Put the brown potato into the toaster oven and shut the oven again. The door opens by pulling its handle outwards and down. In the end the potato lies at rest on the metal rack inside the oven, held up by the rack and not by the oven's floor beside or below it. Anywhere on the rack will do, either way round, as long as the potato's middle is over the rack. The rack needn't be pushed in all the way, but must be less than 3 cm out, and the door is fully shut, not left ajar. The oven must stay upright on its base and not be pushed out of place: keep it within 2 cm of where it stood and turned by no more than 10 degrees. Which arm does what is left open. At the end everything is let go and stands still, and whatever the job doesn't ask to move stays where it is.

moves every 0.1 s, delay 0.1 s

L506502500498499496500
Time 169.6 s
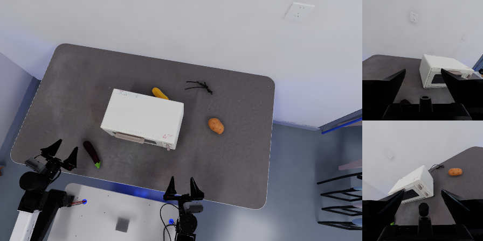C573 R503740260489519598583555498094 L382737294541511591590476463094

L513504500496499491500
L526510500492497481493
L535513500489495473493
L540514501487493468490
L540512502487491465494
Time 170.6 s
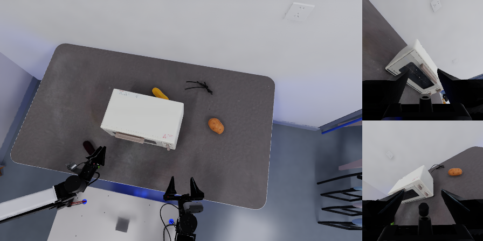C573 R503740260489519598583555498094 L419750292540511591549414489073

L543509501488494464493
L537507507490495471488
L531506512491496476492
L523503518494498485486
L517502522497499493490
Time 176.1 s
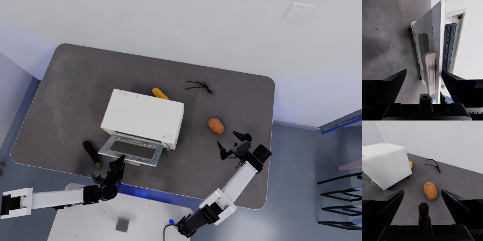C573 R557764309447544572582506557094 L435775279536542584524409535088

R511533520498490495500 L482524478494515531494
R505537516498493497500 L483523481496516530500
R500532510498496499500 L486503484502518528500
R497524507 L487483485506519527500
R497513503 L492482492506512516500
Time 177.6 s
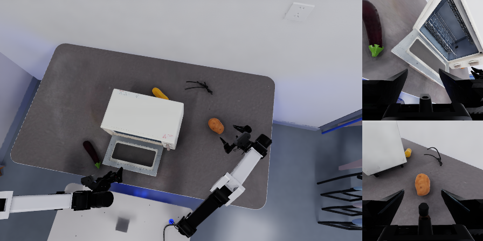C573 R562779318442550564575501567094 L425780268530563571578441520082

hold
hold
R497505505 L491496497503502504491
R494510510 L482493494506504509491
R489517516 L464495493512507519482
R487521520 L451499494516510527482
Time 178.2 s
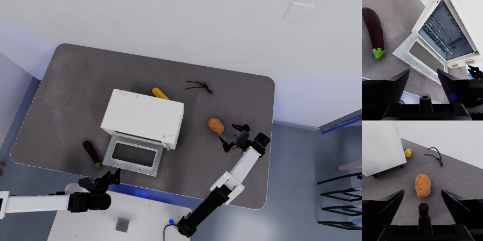C573 R560781320441550564574501567094 L421777266530561574581443515071

R487522520 L439504500521513535482
R488521519 L433509504524515540482
R490518516 L442510506521514536482
R492517514 L454508506517511530482
R495513510 L475504504510506517482
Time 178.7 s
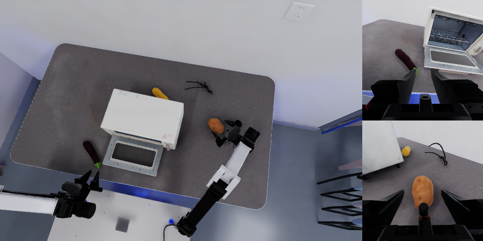C573 R553790328440549564574502567094 L395780267519548585598488485037

R498510507 L488501502505502508482
R501506504500501498491 L496500501501500502483
R502504501500501498491 L497500501500500501489
R502503500500501498482 L497501501500500501495
R502502500500501498482 L497501501
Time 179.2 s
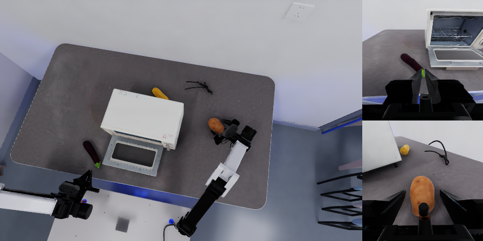C573 R551793331441549564574502567084 L390780267518545588598498481009

R502501501500500498482 L498501500
R502500501500500498482
R501500500500500499482
R501501500500500499482
R501500500500500499482
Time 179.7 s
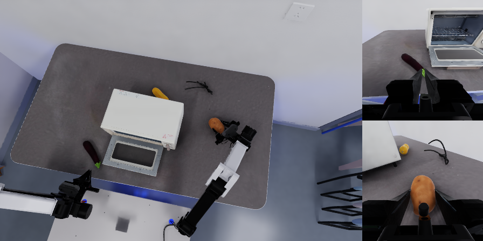C573 R552793331442550564574501567060 L390780268517545588598500481007

R501500500500500499482
R500500500500500500491
R500500500500500500491
R500500500500500500491
hold
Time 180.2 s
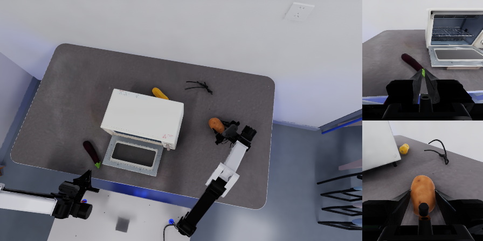C573 R552793331442550564574501567060 L390780268517545588598500481007

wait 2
R499492497
R497484495
R489471486500502500490
R482463477501503501490
R473465466502505501490
R467472458503507501490
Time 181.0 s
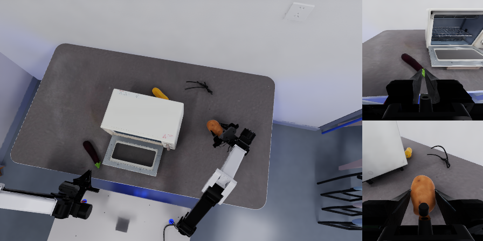C573 R546783323444551565576501565060 L390780268517545588598500481007

R462480452503509501490
R460482450504510500490
R459482449504510500490
R459482449504510500490
R459482449504510501490
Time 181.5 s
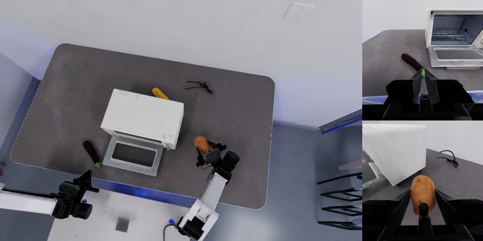C573 R527775298454549574585500553060 L390780268517545588598500481007

R459483448504510501490
R459484450504511501490
R458486451503511502490
R457490462502512503490
R456493472501513503490
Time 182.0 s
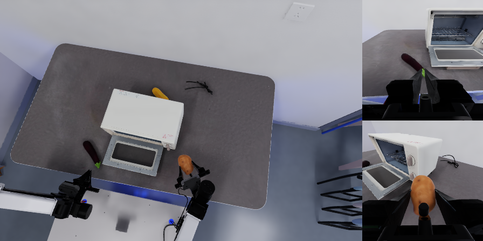C573 R506768273466544583591495540060 L390780268517545588598500481007

R462496484500513503490
R470497493501514503490
R468497501502516503490
R462494507504517503490
R453490516507521503490
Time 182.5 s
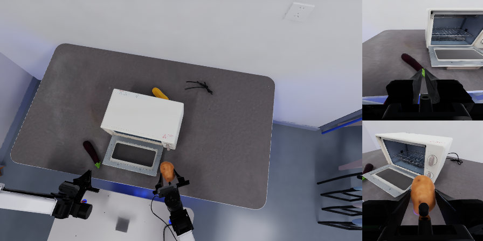C573 R484770267477546586596496528060 L390780268517545588598500481007

R446486522509523505490
R441486528510524507490
R440488532509523508490
R442492534508522507490
R446495534507521506490
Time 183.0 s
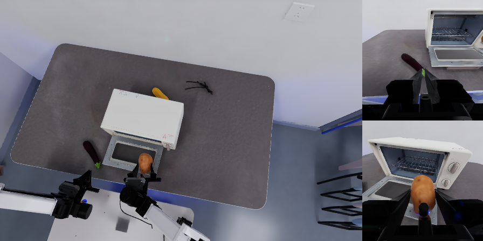C573 R456768278504540592600494498060 L390780268517545588598500481007

R463497524505516503490
R477498516504511502490
R492497507503507501490
R498498503502503501490
R502497500
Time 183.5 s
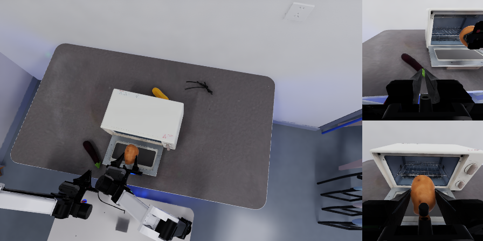C573 R441768287519536591598498481060 L390780268517545588598500481007

R501497501
R501497501
R501497501
R501497500
R501498500
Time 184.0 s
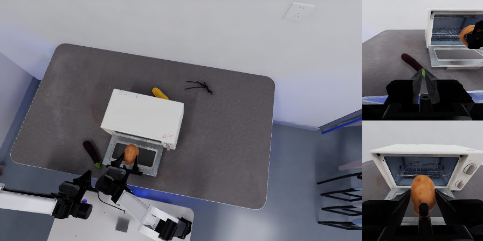C573 R441768288519535592598498480060 L390780268517545588598500481007

hold
hold
hold
R502500509
R504500518
R506501534
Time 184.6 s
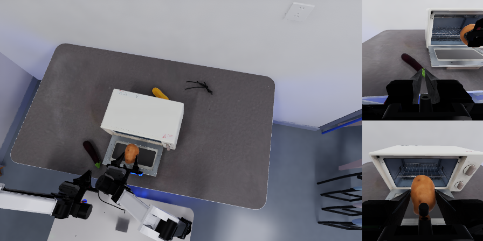C573 R442767289520534592598499479060 L390780268517545588598500481007

R506503543
R506502547
R505501545
R504501540
R503501537
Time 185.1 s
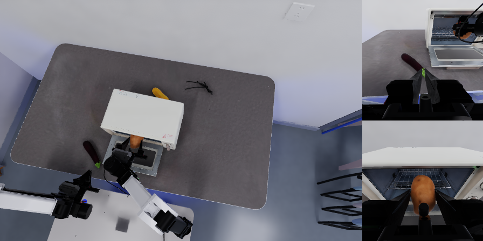C573 R447767309521534592597499478060 L390780268517545588598500481007

R503501534
R504502534
R502504527
R500506520
R498508510
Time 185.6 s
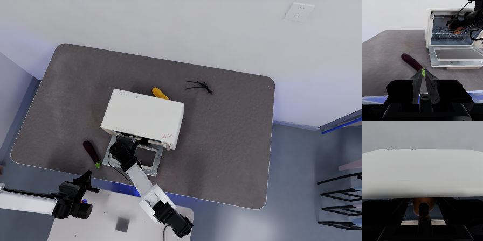C573 R450768322521534592598499478060 L390780268517545588598500481007

R498508505
R497505502
R498504502
R498504501499498501525
R498504501499498501525
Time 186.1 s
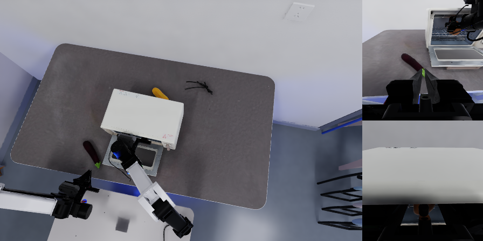C573 R450769325521534592598499479060 L390780268517545588598500481007

R498504501499499500518
R498503501
R498502501
hold
hold
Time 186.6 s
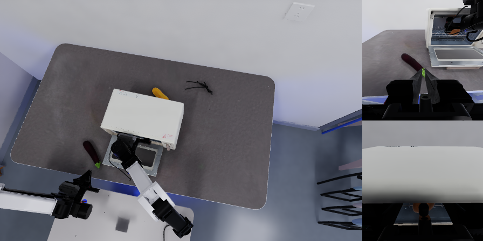C573 R450770325520535592598499479083 L390780268517545588598500481007

hold
hold
hold
hold
R498500492
R497499484
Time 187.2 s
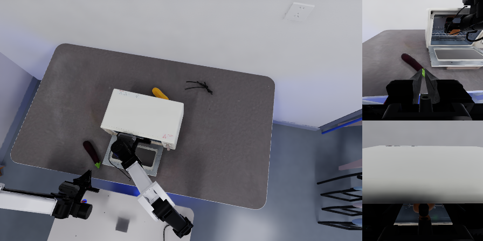C573 R449770325519535592598499480083 L390780268517545588598500481007

R493498467
R491495455
R490495448
R492495447
R503494450
